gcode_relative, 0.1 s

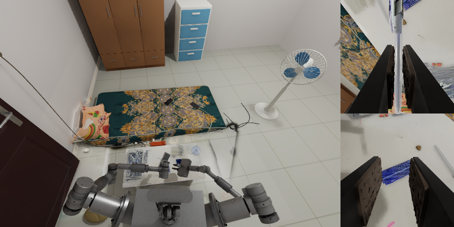R 362 -38 120, 24 74 -63, 95 -30 1, 24. L 391 70 205, 44 12 -89, -84 41 -36, 7. Camera -87 4 1498, 62 1 -79, 3 -100 1

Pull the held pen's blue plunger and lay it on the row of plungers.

T1 G91 G1 X-0.1 Y1.2 Z0.5 A0.0 B0.0 C0.0 S24.0
T2 G91 G1 X0.3 Y0.6 Z-0.3 A0.6 B0.0 C-1.4 S3.8
